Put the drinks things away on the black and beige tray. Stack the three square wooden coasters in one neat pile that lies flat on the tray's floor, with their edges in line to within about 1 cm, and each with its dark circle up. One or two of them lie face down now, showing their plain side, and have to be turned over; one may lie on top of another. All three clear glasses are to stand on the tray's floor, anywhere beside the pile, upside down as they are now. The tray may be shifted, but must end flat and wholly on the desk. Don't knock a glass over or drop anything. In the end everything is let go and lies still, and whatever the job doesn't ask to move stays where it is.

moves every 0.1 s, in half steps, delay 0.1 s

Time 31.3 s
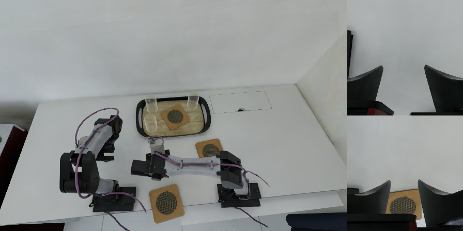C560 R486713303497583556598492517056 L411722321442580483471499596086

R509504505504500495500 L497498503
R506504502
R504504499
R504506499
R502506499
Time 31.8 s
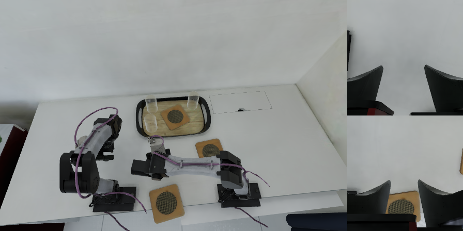C560 R487713304498582557598491517056 L410722321442580483471499596086

R503506497
R503506497
R502504499
R502504499
R502504499
R502504499
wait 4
R499498442512470478505
R500494386526440459505
R490492346538416450507
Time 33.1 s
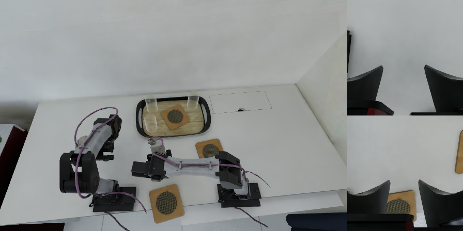C560 R491715298504580560593475526061 L410722321442580483471499596086

R476482336546406454505
R482478352552406460508
R486482361555408465505
R494488362558408468506
R495494358560408471500
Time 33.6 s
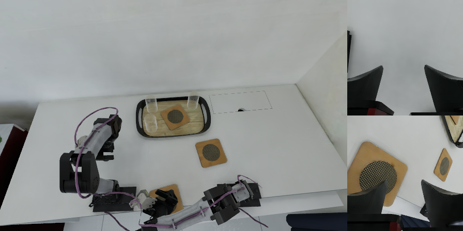C560 R493718262483559579544433560071 L410722321442580483472499596086

R503506358559410475500
R508518357558412476500
R514548379555424480500
R517576399552434483500
R504572455536458491500
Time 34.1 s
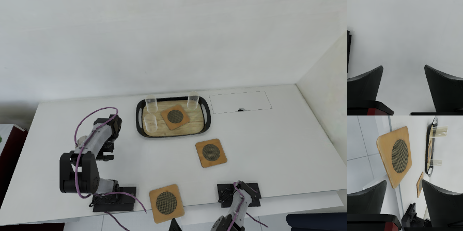C560 R500730235448536578495408539073 L410722321442580483472499596086

R490558497519476497500
R480524528510488501500
R474506541506494500500
R479490530506496500500
R483472510
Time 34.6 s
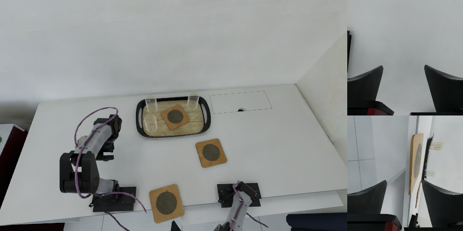C560 R500742240443531576487405529073 L410722321442580483472499596086

R484466491498494508500
R487468488494496509500
R487470486493496511500
R488468484493498511500
R489474487493498511500
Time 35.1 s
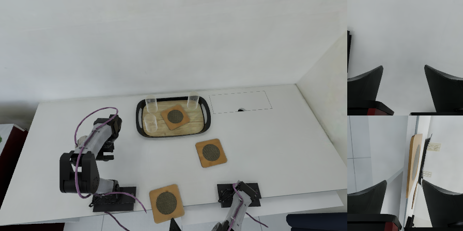C560 R499740240442530575487405528073 L410722321442580483472499596086

R492484492494498507500
R495492495
R499496498
hold
R502504501
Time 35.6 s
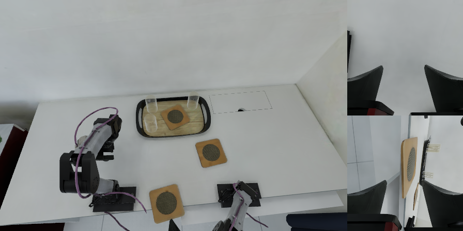C560 R498738239440530574490405531073 L410722321442580483472499596086

R502504501
R502504501
R502504501
R502504501
R502504501
R502504501
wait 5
R485502517
R470502533
R465492544505502497500
R461476552507502496500
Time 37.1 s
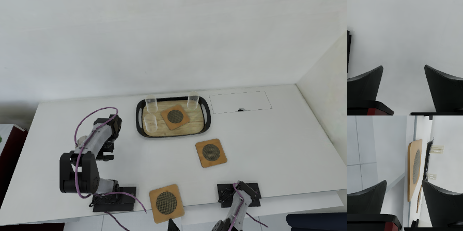C560 R495741242440532574490406532073 L410722321442580483472499596086

R466474541507500498500
R475474531507498496500
R485476519507498496483
R490478514505500497483
R492480508504500501490
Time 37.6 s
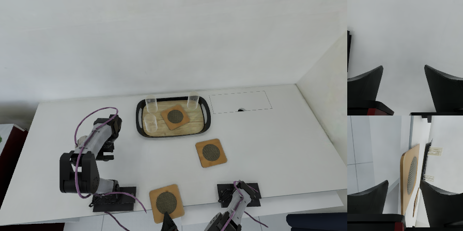C560 R492740247441532574488406531057 L410722321442580483472499596086

R492482506
R492482506
R492482506
R493484504499502504484
R495490503499502502484
